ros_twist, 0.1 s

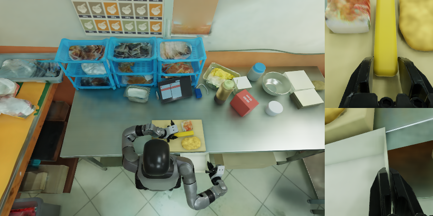R 55 -321 -10, 89 21 -41, 8 -95 -32, 2. L 212 -113 56, 14 -74 -66, -98 -19 0, 27. Camera -166 -6 1124, 47 -1 -88, 2 -100 2

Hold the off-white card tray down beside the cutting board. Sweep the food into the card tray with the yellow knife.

right_twist: {linear: {x: -0.001, y: 0.004, z: 0.002}, angular: {x: 0.00, y: 0.00, z: 0.00}}
right_gripper: {position: 0.000}
left_twist: {linear: {x: 0.000, y: 0.000, z: 0.000}, angular: {x: 0.00, y: 0.00, z: 0.00}}
left_gripper: {position: 0.000}
